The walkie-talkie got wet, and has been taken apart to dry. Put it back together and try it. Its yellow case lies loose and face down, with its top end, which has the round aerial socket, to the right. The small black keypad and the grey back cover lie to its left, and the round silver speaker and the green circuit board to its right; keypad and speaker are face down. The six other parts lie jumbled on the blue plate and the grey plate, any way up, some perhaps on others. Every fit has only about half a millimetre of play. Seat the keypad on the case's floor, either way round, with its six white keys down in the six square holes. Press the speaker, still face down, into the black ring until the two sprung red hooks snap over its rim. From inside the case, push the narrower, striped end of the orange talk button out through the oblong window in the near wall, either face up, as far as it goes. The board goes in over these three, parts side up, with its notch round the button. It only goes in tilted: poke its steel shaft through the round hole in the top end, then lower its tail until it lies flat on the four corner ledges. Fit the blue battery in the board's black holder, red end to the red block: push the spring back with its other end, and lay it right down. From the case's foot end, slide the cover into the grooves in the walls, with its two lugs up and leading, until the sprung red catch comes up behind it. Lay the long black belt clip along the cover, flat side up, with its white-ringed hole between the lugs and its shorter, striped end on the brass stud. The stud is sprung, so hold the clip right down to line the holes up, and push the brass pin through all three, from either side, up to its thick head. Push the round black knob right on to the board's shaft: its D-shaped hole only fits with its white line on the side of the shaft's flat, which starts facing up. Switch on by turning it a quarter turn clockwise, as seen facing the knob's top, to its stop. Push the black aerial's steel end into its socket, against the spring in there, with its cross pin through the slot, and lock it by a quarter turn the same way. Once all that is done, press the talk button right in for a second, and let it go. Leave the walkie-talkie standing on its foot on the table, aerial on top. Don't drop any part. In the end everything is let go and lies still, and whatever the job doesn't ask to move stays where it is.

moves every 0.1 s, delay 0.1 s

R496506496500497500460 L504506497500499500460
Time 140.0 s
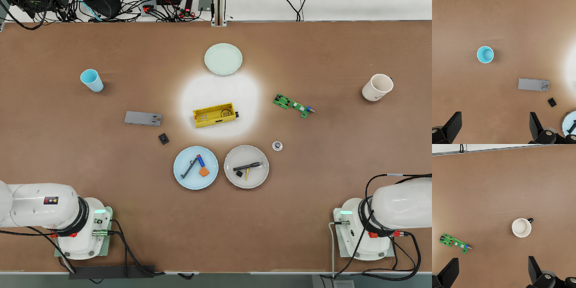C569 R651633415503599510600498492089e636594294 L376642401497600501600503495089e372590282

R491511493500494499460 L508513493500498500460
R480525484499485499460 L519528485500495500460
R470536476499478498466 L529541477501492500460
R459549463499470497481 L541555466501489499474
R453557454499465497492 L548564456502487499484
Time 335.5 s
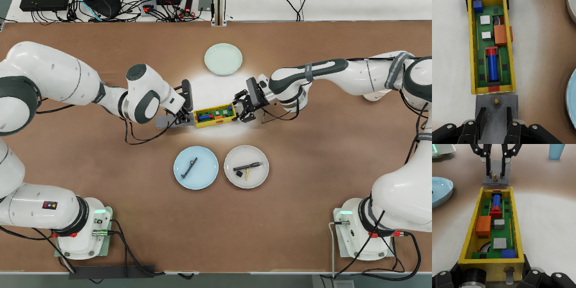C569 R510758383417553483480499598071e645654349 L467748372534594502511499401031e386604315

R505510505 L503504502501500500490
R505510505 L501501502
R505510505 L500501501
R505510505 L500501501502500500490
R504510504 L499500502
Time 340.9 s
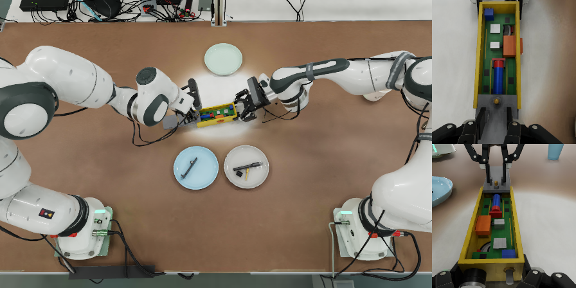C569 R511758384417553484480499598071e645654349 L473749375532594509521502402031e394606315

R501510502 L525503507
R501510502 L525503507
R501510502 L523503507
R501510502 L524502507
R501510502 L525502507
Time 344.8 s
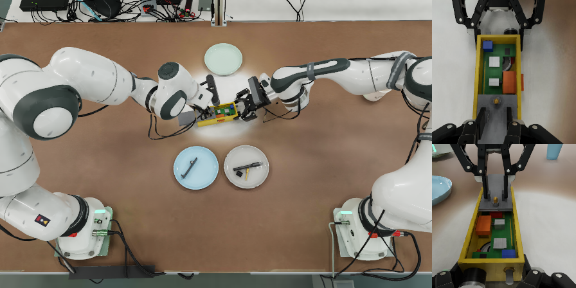C569 R512758384417553484480499598071e646654349 L493749380532594508520502402031e404613318

R498509499 L541500504
R498509498 L540500503
R498509498 L531500502
R498509498 L529500501
R498509498 L527500500
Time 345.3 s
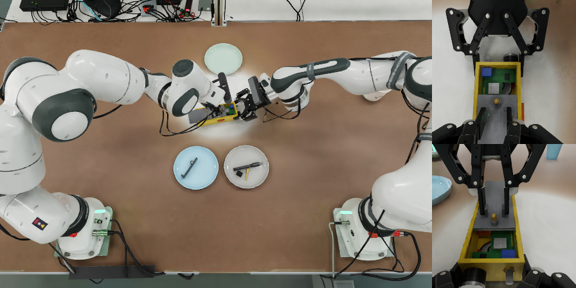C569 R512758385417553484480498598071e646654349 L502749382532594508519502402031e409617319

R498509498 L526500500
R498509498 L523500499
R498509498 L520500498
R498509498 L517500498
R498509498 L515500497
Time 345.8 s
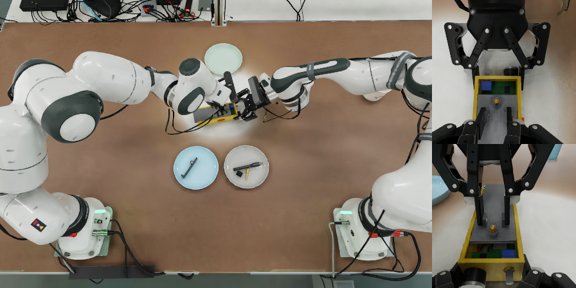C569 R512758385417553484480498598071e646654349 L506749383533594508519502402031e411619319

R498509498 L515500497
R498509498 L515500497
R498509498 L515500498
R498509498 L516500498
R498509498 L517500498
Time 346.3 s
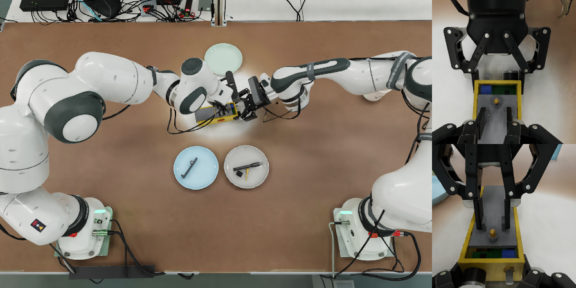C569 R512758385417553484480498598071e646654349 L507749383532594508519502402031e412620319

R498509498 L517500498
R498509498 L517500498
R497509498 L515500497
R497509498 L513500497
R498509498 L512500497
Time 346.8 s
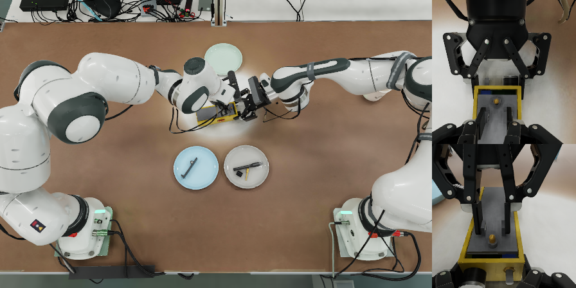C569 R512758385417553484480498598071e646654349 L509749384533594508519502402031e413621320

R498509498 L511500497
R497509498 L511500496
R497509498 L510500496
R497509498 L508500496
R498509498 L505500495
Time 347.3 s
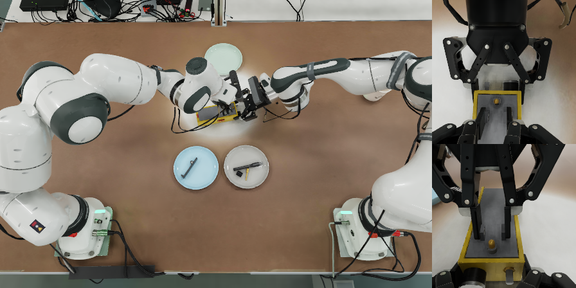C569 R512758385417553484480498598071e646654349 L511749384532594508520502402031e414621320

R497509498 L504500495
R497509498 L503500495
R499505499499500500518 L501500497499500499519
R500500500500500500518 L499500499500500500519
R500499500500500500518 L499500500500500500519
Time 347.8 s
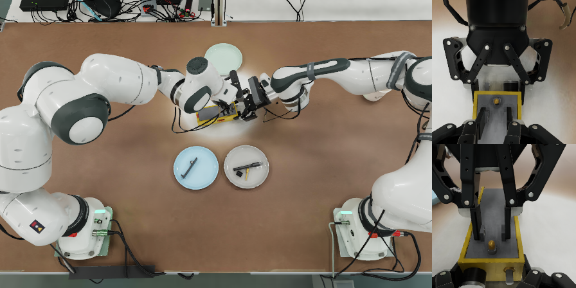C569 R512759385417553484480498598073e646654349 L511749384532594508521502402036e414622319

R500498500500500500515 L498500500500500500514
R500493501 L493497500
R500488502 L489495500
R501486502 L485485499
R503484502 L481475498
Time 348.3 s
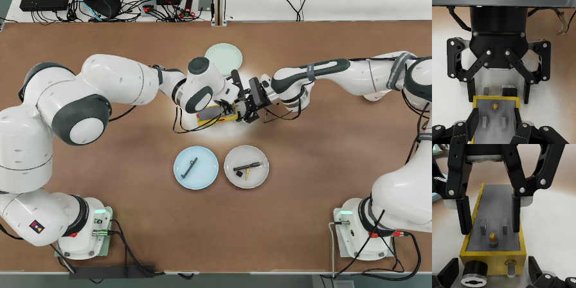C569 R514760384417554484481499598089e646654349 L513748384533594509522502402050e413621319

R505482502 L473462496501506500500
R506480502 L465453493502510500500
R507478501 L454450490506521499500
R507478500 L445451487509529498500
R508478499 L437455484513538496500
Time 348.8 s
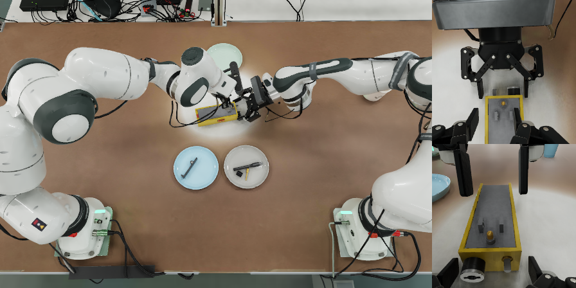C569 R515759386417554485482499598089e648653348 L510734386538592509508507401050e405614318

R508478499 L433458484517543495500
R509477499 L433462484520544494500
R507479498 L445475485517533497500
R507478498 L446476485519533497500
R509471497501498499500 L449476484521534496500
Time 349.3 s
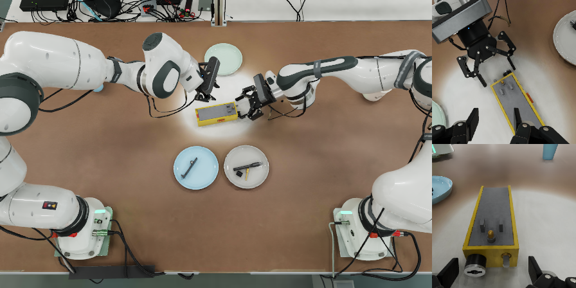C569 R518756386417553485481499598089e650651347 L495719385551586505465526410050e385604316

R508473497 L457481485518528497500
R511467495502497498500 L449481487521531497500
R504459485506495493500 L446482487524533497500
R502464485505496493500 L453488486520527499500
R496458477508494488500 L449488485522529499500
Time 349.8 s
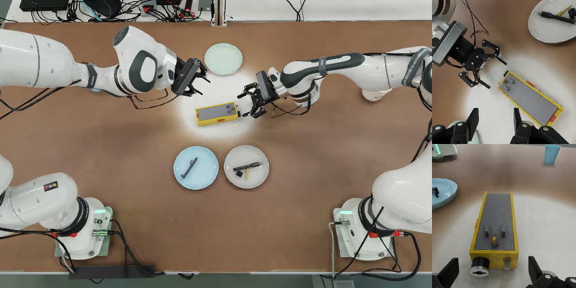C569 R519749385418555485478494597089e649643344 L484706384563578504440551438050e368600312

R482459464513491481500 L450488484525532498500
R467458452519488474500 L450484482528536495500e424510490
R452464440523484468500 L456488483525534494500e419520499
R446470437526482465500 L465490482522531492500
R460474457522488472500 L481494481514523492500
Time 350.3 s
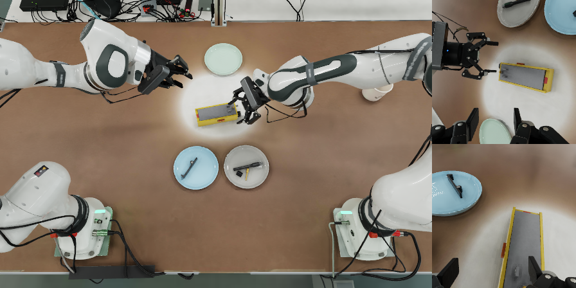C569 R507741366438576481456486589089e631624333 L468698385566575505427565482050e351601307

R461475463521488475500 L491500479509517494500
R475478481515491482500 L497505478505511497500e468520508
R469488475514488479500 L498509478505510500500e476517507
R474492484509491485500 L497511481503507501500
R459497471510488481500 L496511482502505500500
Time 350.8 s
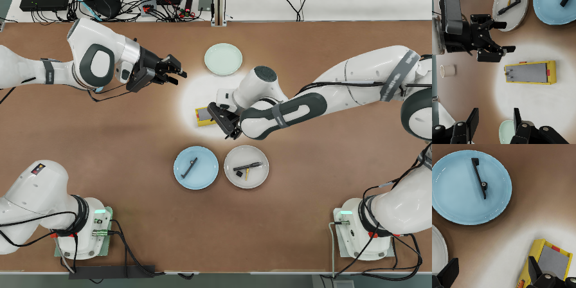C569 R495738349468594492434484573089e602611312 L467694384571570502430571496050e337608311

R448499459511483476500 L496512483501504501500
R443503457510483475500 L496513483501504502500e486511503
R439507458509484478500 L496511486502503502500e485511504
R450510474506490486500 L497506491
R463512490504495491500 L498501496
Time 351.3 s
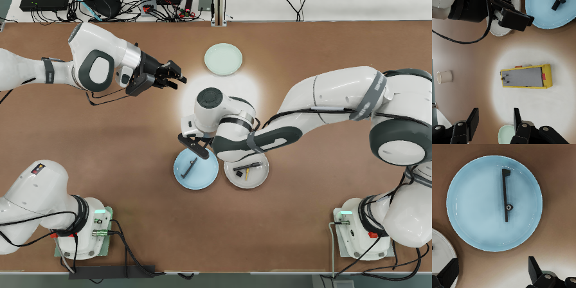C569 R483740332496600498416498555089e588615306 L466698380570572501428570499050e334611312

R476508504503500496500
R484501510502502499500 Le495505502
R487494508502503500500 Le498503502
R488490504502502500500
R488488501
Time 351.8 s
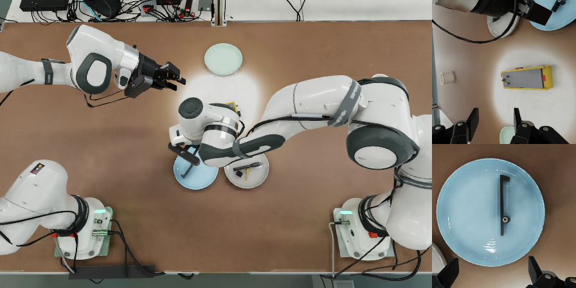C569 R480744333500600499415501553089e581621307 L466697380571571501429571500050e331613313

R488489500
R489491498
R492495497
R495499497
R498502499
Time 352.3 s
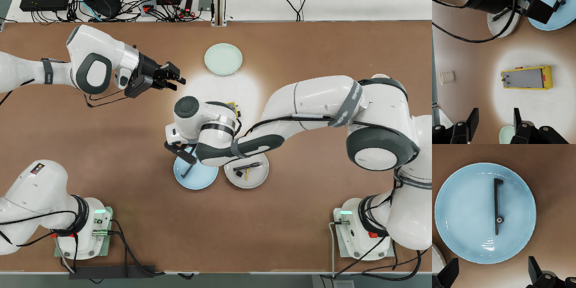C569 R477741333500600501416500554089e581621306 L465698380571571501429571499050e331613313

R499503500
R500503501
hold
hold
hold
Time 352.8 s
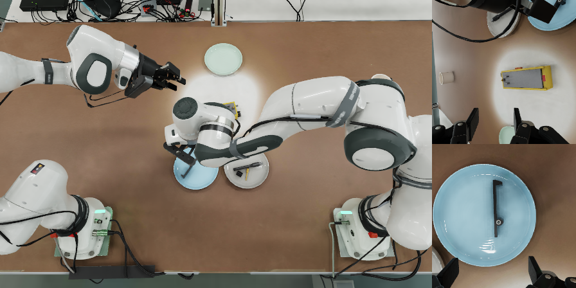C569 R476742333500600500416500554089e580622306 L466698380571571501429571499050e331613313

R501498501
hold
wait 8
R498501496500500500460
R495503493500500500460
R494507491500500500460
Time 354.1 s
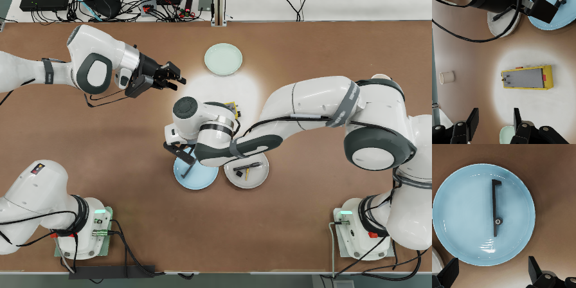C569 R476742333500600500416500554074e580622306 L466698380571571501429571499050e331613313

R493511489500500500460
R492518488500500500466
R491523487500500500477
R491528490500501500487
R491530494
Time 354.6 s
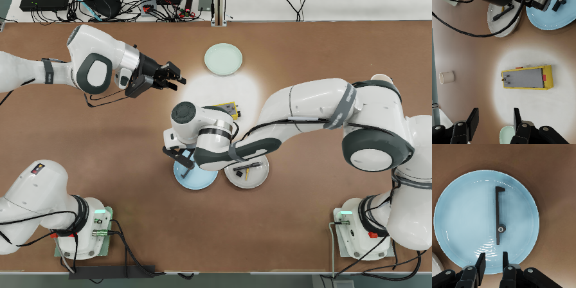C569 R476745329501600500416501554025e579624306 L466698380571571501429571499050e331613313

R491530498
R491530501
R491527503
R491524503
R491520502
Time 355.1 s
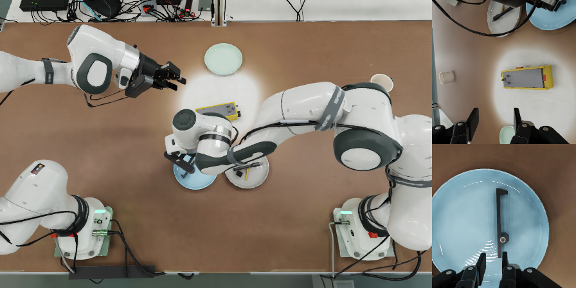C569 R476754328501600499416502554025e577628308 L466698380571571501429571499050e331613313

R492517502
R492515501
R493514501
R493512501
R493512502
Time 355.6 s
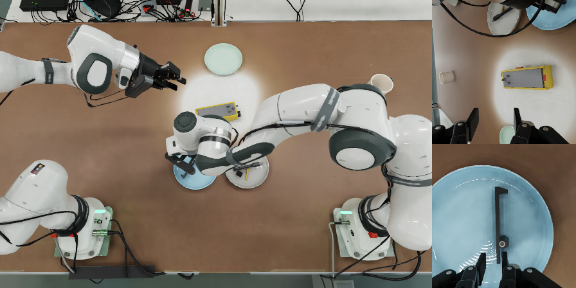C569 R476757328501600499416502554025e576629308 L466698380571571501429571499050e331613313

R493511502
R493511502
R493510502
R493509501
R493509501
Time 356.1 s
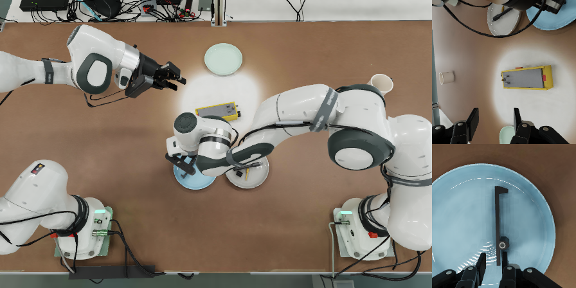C569 R476758328501600499416502554025e575630308 L466698380571571501429571499050e331613313

R493508502
R494508501
R495505501
R497503501
hold
